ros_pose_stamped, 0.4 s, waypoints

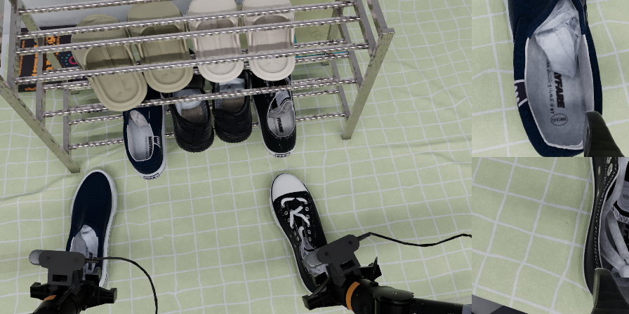R 155 -106 122, 43 22 -87, 30 -95 -10, 25. L 214 327 114, 57 -12 -81, -20 -98 1, 26. Camera 12 75 1017, 41 -5 -91, -13 -99 0
right_pose: {position: {x: 0.1555, y: -0.1059, z: 0.1223}, orientation: {x: -0.959, y: -0.136, z: -0.236, w: 0.084}}
right_gripper: {position: 0.0252}
left_pose: {position: {x: 0.2138, y: 0.3267, z: 0.1136}, orientation: {x: 0.947, y: -0.093, z: 0.305, w: 0.036}}
left_gripper: {position: 0.0256}

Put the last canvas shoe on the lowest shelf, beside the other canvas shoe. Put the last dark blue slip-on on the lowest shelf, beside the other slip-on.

right_pose: {position: {x: 0.1870, y: -0.0844, z: 0.0513}, orientation: {x: -0.958, y: -0.138, z: -0.237, w: 0.084}}
right_gripper: {position: 0.0263}
left_pose: {position: {x: 0.2617, y: 0.3192, z: 0.0491}, orientation: {x: 0.947, y: -0.095, z: 0.306, w: 0.033}}
left_gripper: {position: 0.0260}
